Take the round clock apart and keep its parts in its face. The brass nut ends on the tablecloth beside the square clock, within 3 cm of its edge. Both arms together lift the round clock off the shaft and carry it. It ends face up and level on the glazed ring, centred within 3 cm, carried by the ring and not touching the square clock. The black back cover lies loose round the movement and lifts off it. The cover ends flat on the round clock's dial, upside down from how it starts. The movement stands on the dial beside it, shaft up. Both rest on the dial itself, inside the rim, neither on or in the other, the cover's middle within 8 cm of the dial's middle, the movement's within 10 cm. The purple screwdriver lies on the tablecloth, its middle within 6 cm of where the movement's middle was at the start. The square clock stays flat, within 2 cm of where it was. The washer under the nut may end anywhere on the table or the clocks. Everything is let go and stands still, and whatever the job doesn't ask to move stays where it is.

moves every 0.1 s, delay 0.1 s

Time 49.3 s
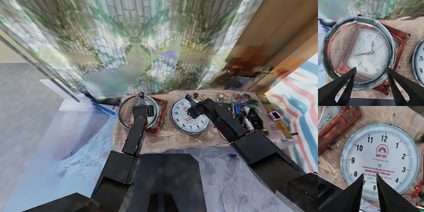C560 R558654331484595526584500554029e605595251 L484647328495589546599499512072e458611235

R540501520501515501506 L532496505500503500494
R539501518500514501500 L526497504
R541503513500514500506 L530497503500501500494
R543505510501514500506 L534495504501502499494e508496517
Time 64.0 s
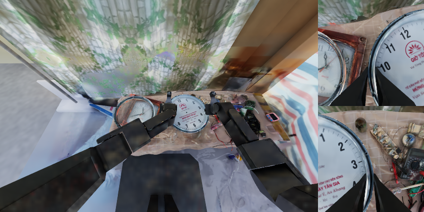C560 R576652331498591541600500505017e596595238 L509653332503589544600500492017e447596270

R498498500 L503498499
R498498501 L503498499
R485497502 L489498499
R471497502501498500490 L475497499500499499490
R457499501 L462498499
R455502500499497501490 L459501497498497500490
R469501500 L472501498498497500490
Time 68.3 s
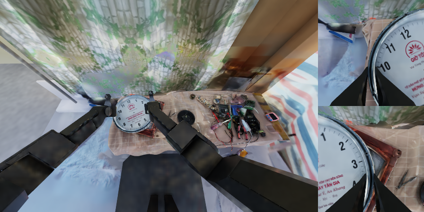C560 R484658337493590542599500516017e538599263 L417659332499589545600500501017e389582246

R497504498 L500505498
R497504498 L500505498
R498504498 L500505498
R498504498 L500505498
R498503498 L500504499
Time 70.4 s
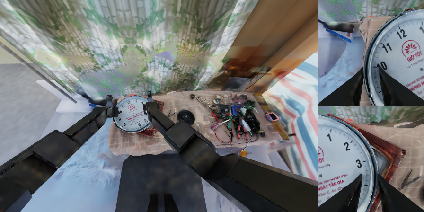C560 R481659337493591541599501517036e536599264 L419661331501590544600499501035e390583247

R506502500 L492498500
R506502500 L492497500
R506487500 L494483500
R505471500 L494469500
R515457505 L503453502498498500500
R529457504 L511444503494496499500
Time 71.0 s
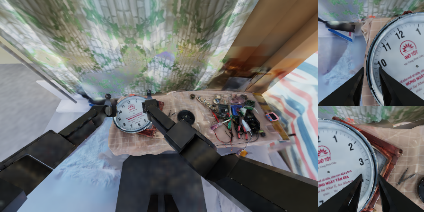C560 R481652336492592538599501517036e538599264 L417655329498591541600500503035e388582246

R543478500501499500510 L519449507497499496500
R543498495499498499510e544502496 L518455512500500495500
R543509491497498499506e541501494 L513467503497498495500
R531507494 L508478503499499497500
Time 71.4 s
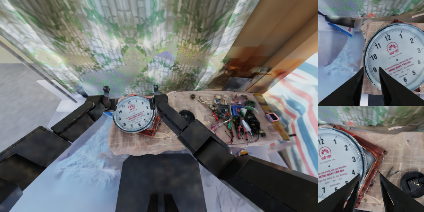C560 R496645335492592538598500521045e552600263 L424639328501595531600496508035e386579248

R529505495499499499510 L509483504502500494505
R530507492497498500510 L510488499502500490505
R539509492497499500506 L512489497501500488500
R541509496 L508494494500501492500
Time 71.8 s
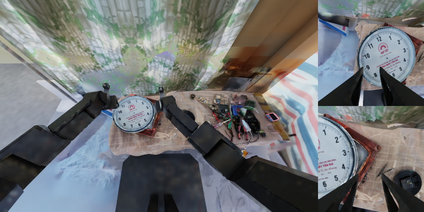C560 R505647333490593535597501525054e561600261 L429635328513594532598484507039e386579247

R538509494498501498510 L508495495500501492500e501505488
R534507493498498500510 L512493494500500489500e502506487
R539508492497498500506 L516494492500499487500
R539508495 L517496494501501491500
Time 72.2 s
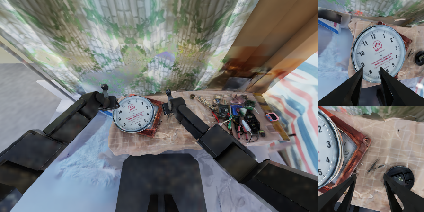C560 R516651331489594531596502529064e571599258 L432633326525592531596472507039e386580243

R538508496498501498509 L516495495501501490508
R534507493498498499509 L518494495500501488508
R541509492498498499506 L519494493500501487505
R539507494 L516496495500501490500
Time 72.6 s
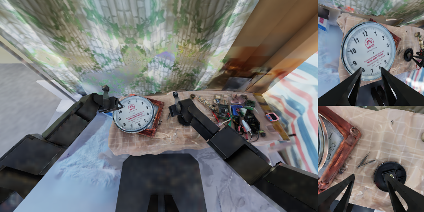C560 R527654329489595528595502532072e580597255 L438632324538587531591458505045e386582240

R539508494498501497510 L514496495501500491500
R535508493497499499510 L517494495501500488500
R541510492497499499506 L520495492500501487500
R540508494498501497500 L515497494500500491500
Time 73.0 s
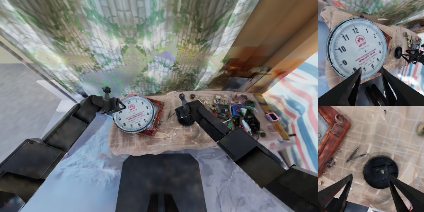C560 R536655327488596526594502535081e587595253 L442630322548582531585448504045e387583237

R527507495498502497500 L518494494500500488507
R509503497 L525491491500501482507
R502502498 L528493489500501480508
R503502498 L527495488499501480505
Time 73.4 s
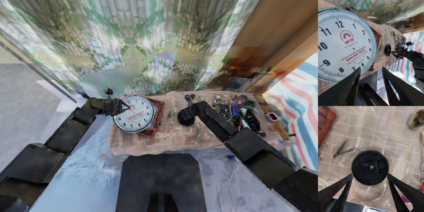C560 R545657326491596525594499535082e592593252 L451627319564571530574432502052e390586233

R503501498 L524496489499500480506
R503502498 L523497489498500481505
R503502498 L523498489498500481506
R502501498 L524497489498500480505e523516486
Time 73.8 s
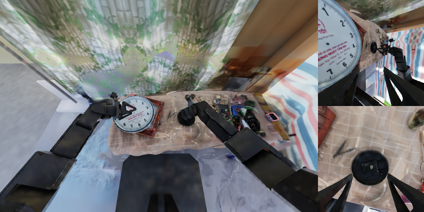C560 R545657326491597524594500534082e592593251 L463623314584547528549413499059e396592227

L523498489498500480506e525516486
L524498489498499480505
L521499490497500482506
L518499492497500485505
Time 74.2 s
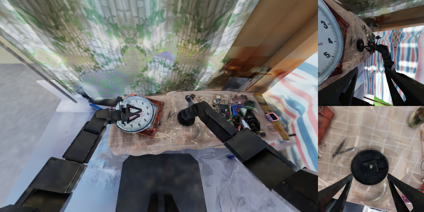C560 R545658326491597524594500534082e592593251 L473620309594523526524403499066e404597223

L514501494498499488500
L508501496499499492500
L506502497498499494500
L506500498498500493500
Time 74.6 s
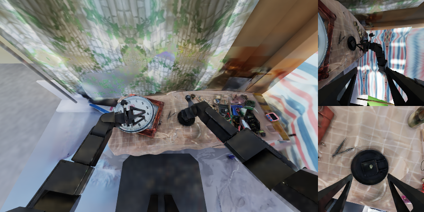C560 R545658326491597524594500534082e592593251 L477619307596513525514401499068e408599222

L508499497498500493500
L508501497498499493500
L507500496499500493500
L507502496498500494500
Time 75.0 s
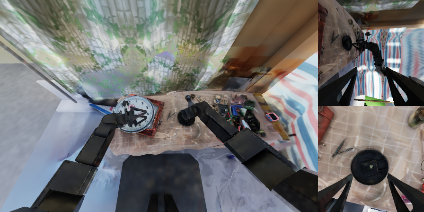C560 R545658326491597524594500534082e592593251 L480618306597504524505400499068e411601221

L506501497498499494500
L505501498498499496500
L503503499
L500502500
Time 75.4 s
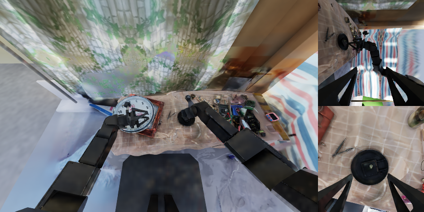C560 R545658326491597524594500534082e592593251 L481618305597500524500400500068e413601220

hold
hold
hold
hold
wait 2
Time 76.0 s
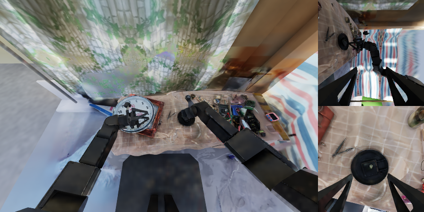C560 R545658326491597524594500534082e592593251 L481618305597500525500400501068e413602220

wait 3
R500508499500493500500
R500516498501485500500
R505521498500484499500
R510520499499486497500
R512508507500493497500
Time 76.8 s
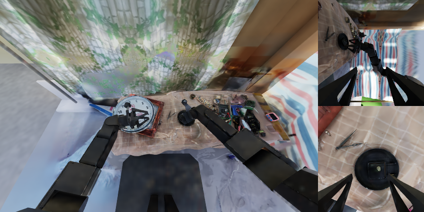C560 R543665323483596521585503553082e593593252 L481618305597500525500400501068e413602220

R508505508501498498500
R505506507
R504505505
R502504505
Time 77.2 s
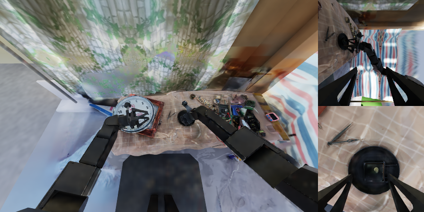C560 R545669323484597521584502554082e593592254 L481618305597500525500400501068e413602220

R501502507
R500503507
R499503507
R497504507
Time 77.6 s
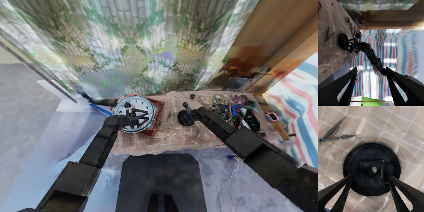C560 R546671323484596521584502554082e593592254 L481618305597500525500400501068e413602220

R498504507
R498501507
R498500505
R498500504
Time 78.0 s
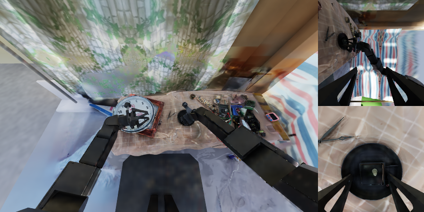C560 R546672324484596522584502554082e592592255 L481618305597500525500400501068e413602220

R499500504
R499500503
R499500503
R499500502
hold
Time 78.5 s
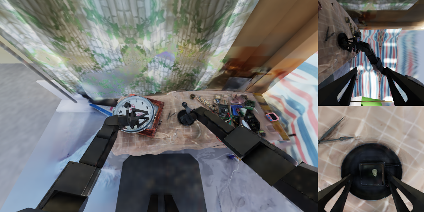C560 R545672324484596522584501554082e592592255 L481618305597500525500400501068e413602220

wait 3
R499495500
R499489500
R498486503
R498484508502499500500
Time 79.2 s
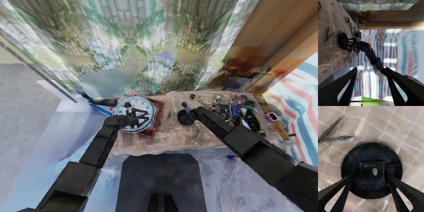C560 R545672324485597520584501555082e592592256 L481618305597500525500400501068e413602220

R500488509
R500491510
R501496508
R501500505
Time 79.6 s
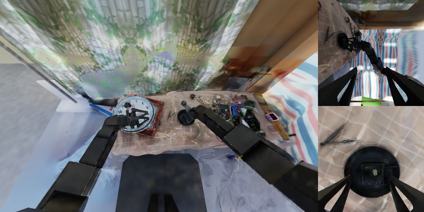C560 R545670326485597521583500555082e591591257 L481618305597500525500400501068e413602220

R501501503
R500501503
R500501504
R500500504
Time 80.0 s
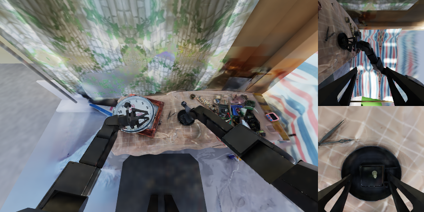C560 R545672325485597521583500555082e591592257 L481618305597500525500400501068e413602220

R500498504
R500498502
R501498502
R501498502
R501498501
R501498501
R501498501
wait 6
R500498501500500500460
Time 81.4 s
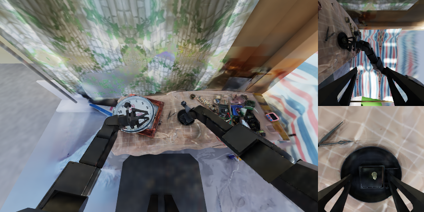C560 R545672326485597522583500555082e590592258 L481618305597500525500400501068e413602220

R500498501500500500460
R500499501500500500474
R500499501500500500489
R500499501500500500489
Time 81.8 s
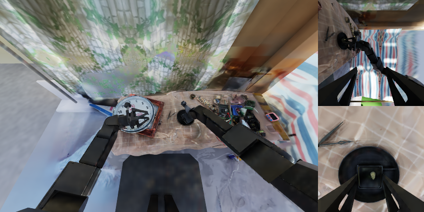C560 R545672326485597522583500555054e590592258 L481618305597500525500400501068e413602220

R500499501500500500489
R500495500
R500492500
R498489501
R498488501
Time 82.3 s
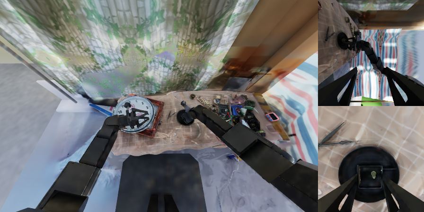C560 R544671326486597521583500556054e591591258 L481618305597500525500400501068e413602220

R501484500
R503480500
R501474500
R500472499
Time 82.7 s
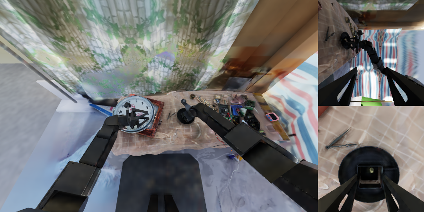C560 R544664327487597521583499556054e593590257 L481618305597500525500400501068e413602220

R499481499
R499493497
R501501495
R501501495
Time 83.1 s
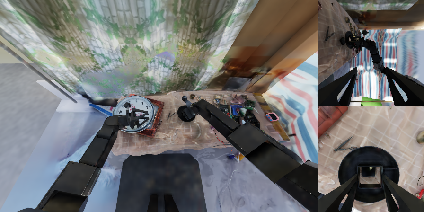C560 R544659328486596523583499556054e595590257 L481618305597500525500400501068e413602220

R501501495
R501501495
R501501495
R502501496
R501500498
hold
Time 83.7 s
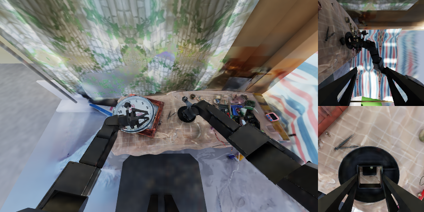C560 R544660327485596522583500556054e595590255 L481618305597500525500400501068e413602220

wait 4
R496490500499503507490
R492481500499506514490
R492476502500507516490
R491477500500508517490
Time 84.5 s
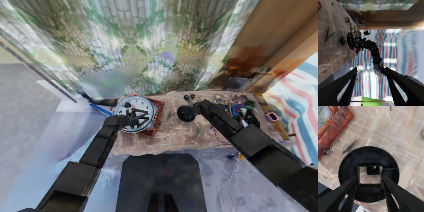C560 R541654326471593521586515549054e596590253 L481618305597500525500400501068e413602220

R487480497499507517490
R484483494497505517490
R481486493496504517490
R478488493496504517490
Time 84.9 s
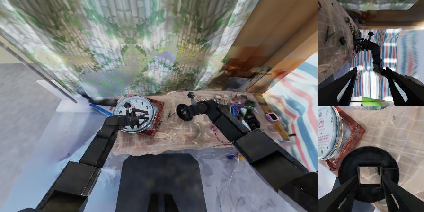C560 R537648325453586521584536541054e597592248 L481618305597500525500400501068e413602220

R475490490495504517490
R470490489494503518490
R469489489495503519490
R473489490495504518490
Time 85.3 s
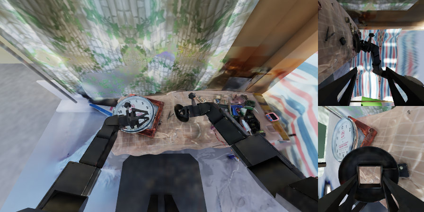C560 R528643320432572518573561531054e594595243 L481618305597500525500400501068e413602220

R475491489495505518490
R473491489495504518490
R472491489494504519490
R473491490494504518490
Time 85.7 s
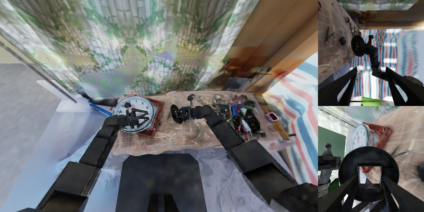C560 R520639317419556518558578523054e590598238 L481618305597500525500400501068e413602220

R475493490494505518490
R475493489494505518490
R474494488493504518490
R474493488493504518490
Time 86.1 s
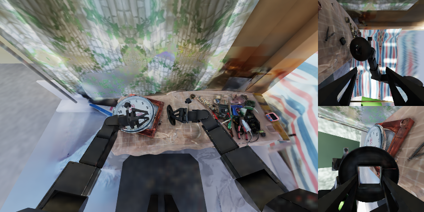C560 R510634312407531520534593513054e584602232 L481618305597500525500400501068e413602220

R483498493496503510490
R485498494496502509490
R485496495496503511490
R482496494496503512490
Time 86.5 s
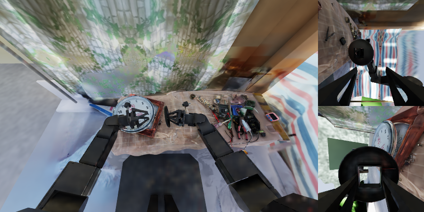C560 R506632310404520522522597507054e579604229 L481618305597500525500400501068e413602220

R485499493497501507490
R490500496497501505490
R492498498498502506490
R489498497498502507490
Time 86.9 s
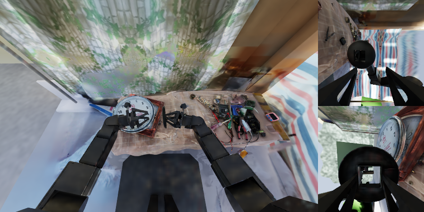C560 R502631308403511524512599504054e575605227 L481618305597500525500400501068e413602220

R487500495497501506490
R488499496497501506490
R490497497497502506490
R491499497498501505490
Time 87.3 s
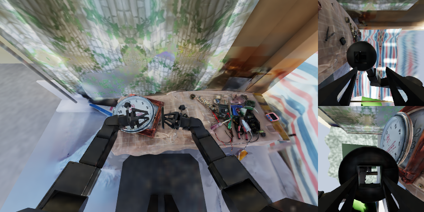C560 R499630307403504525504600501054e573606226 L481618305597500525500400501068e413602220

R493500497499500503490
R495501500
R495500500
R496500500
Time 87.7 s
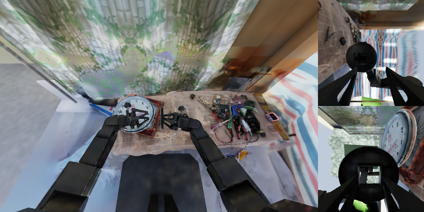C560 R498630306403501526501600500054e571606225 L481618305597500525500400501068e413602220

R496500500
R496500500
R497499500
hold
hold
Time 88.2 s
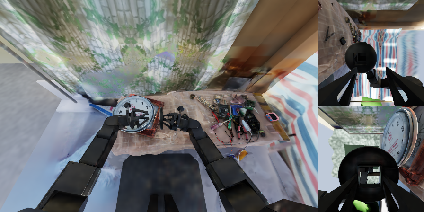C560 R497630306403501526501600500054e570607225 L481618305597500525500400501068e414602220

hold
L515498501
L527498503501500500500
L525495502
L523494502
L519495505
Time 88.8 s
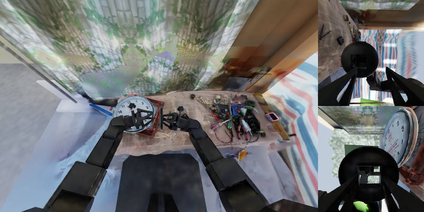C560 R497630306403501526501600500054e570607225 L488619305597500526499400502068e418603221

L519492505503501500500
L519493503502502500500
L515494503
L514494503
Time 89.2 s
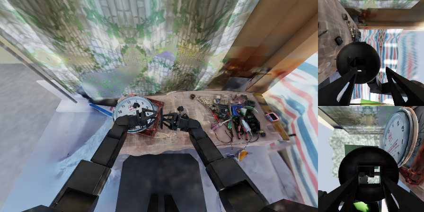C560 R497630306403501526501600500054e570607225 L494619306597500526499400502068e421604222

L510493502
L508494502
L508494503
L511493502
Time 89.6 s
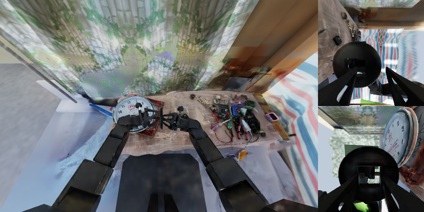C560 R497630306403501526501600500054e570607225 L497620306597500526499400502068e423605222

L512493502
L510493503
L507493503
L504493503
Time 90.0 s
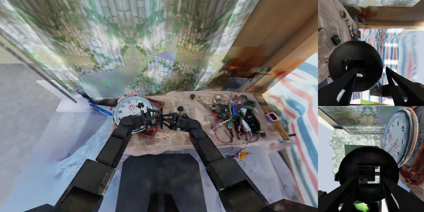C560 R497630306403501526501600500054e570607225 L499619306597500525499400502068e424605223

L503494503
L503494503
L503494503
L503494503
L502494502
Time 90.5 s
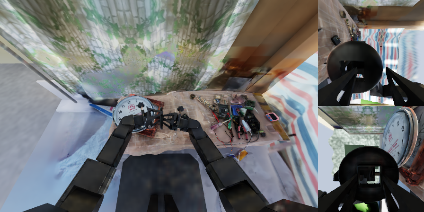C560 R497630306403501526501600500054e570607225 L500619306597500525500400502068e424606223

L502496501
L501498500
hold
hold
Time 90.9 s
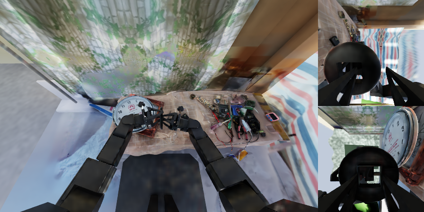C560 R497630306403501526501600500054e570607225 L500618307597500525499400501068e424606224

hold
L500499500501500500460
L500499500501500500460
L500500500500500500473
L500500500499500500487
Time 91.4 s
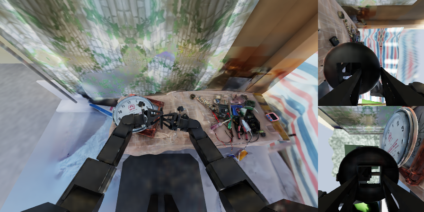C560 R497630306403501526501600499054e570607225 L500618307597500525500400500041e424606224

L500500500500500500487
L500499500500500500487
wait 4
R500499500500500500514
R500499500500500500513
R500500500500500500511
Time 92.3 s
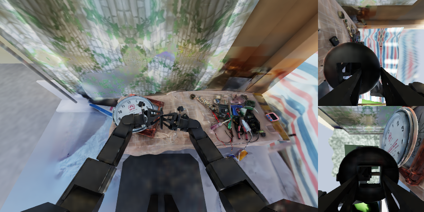C560 R497630306403501526501600499060e570607225 L500618307597500525500400500041e424606224

R500500500
hold
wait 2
R515500501 L491500500
R530501501 L483500501
